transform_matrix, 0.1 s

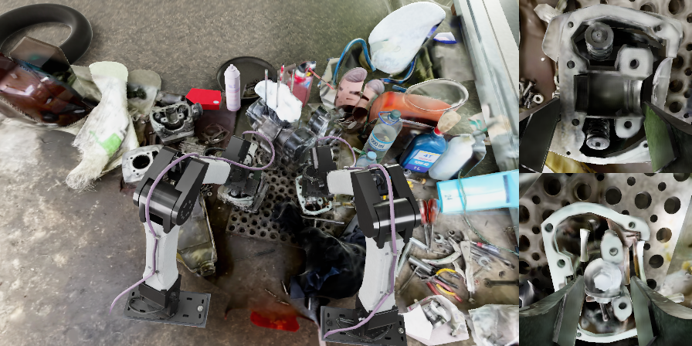R 412 -135 70, 53 2 -85, 5 -100 1, 49. L 398 118 87, 49 -14 -86, -27 -96 0, 87. Camera -118 21 1012, 52 3 -85, 10 -99 2
right matrix: 0.849 0.053 0.525 0.412 0.051 -0.999 0.018 -0.135 0.525 0.011 -0.851 0.070; gripper: 0.049
left matrix: 0.825 -0.274 0.495 0.398 -0.235 -0.962 -0.140 0.118 0.514 -0.001 -0.858 0.087; gripper: 0.087

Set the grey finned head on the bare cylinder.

right matrix: 0.844 0.053 0.534 0.416 0.049 -0.999 0.022 -0.134 0.535 0.008 -0.845 0.063; gripper: 0.048
left matrix: 0.819 -0.270 0.506 0.406 -0.229 -0.963 -0.143 0.117 0.526 0.001 -0.850 0.078
